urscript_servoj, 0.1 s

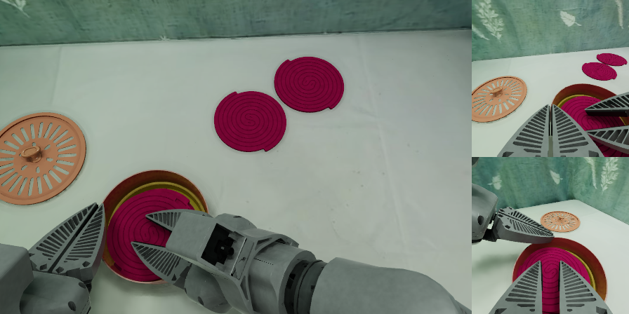R joints -70 -21 -41 -135 -3 -62 32, 368 182 52, 31 75 -58, 93 -38 1, 31. L joints 122 13 -16 -156 -20 50 -3, 391 256 61, 81 -10 -58, -13 -99 0, 3. Camera 272 59 538, 40 1 -92, 2 -100 -1
servoj([-1.2248, -0.3635, -0.7125, -2.3475, -0.0605, -1.0812, 0.5596]) # right
rq_move(190) # right
servoj([2.1321, 0.2216, -0.2838, -2.7268, -0.3404, 0.8777, -0.0496]) # left
rq_move(249) # left

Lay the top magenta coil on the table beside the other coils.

servoj([-1.2129, -0.3548, -0.7128, -2.3289, -0.0581, -1.0880, 0.5647]) # right
rq_move(255) # left
